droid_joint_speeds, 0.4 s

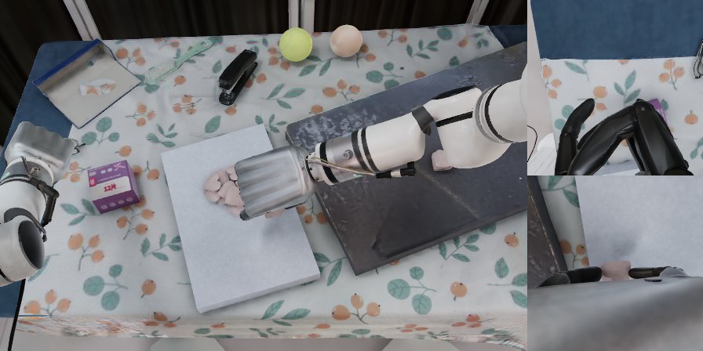R joints 91 -94 -18 -59 -114 55 11, 356 63 68, 1 0 -100, -28 96 0, 29, tips -13 96 121, -24 122 139, -27 82 85, -45 82 84, -55 84 62. L joints -74 -69 29 -117 3 74 50, 371 417 105, -13 11 -99, 99 -2 -13, 51, tips 31 87 124, 48 130 135, 39 81 78, 58 80 75, 65 81 53. Camera 21 16 740, 50 8 -86, 4 -100 -7

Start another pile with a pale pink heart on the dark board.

[-0.24, 0.27, -0.07, -0.22, 0.07, 0.03, -0.17, 0.87, 0.000, 0.000, 0.000, 0.000, 0.000, 0.000, 0.000, 0.000, 0.000, 0.000, 0.000, 0.000, 0.000, 0.000, 0.000, 0.00, 0.00, 0.00, 0.00, 0.00, 0.00, 0.00, 0.42, 0.000, 0.000, 0.000, 0.000, 0.000, 0.000, 0.000, 0.000, 0.000, 0.000, 0.000, 0.000, 0.000, 0.000, 0.000]
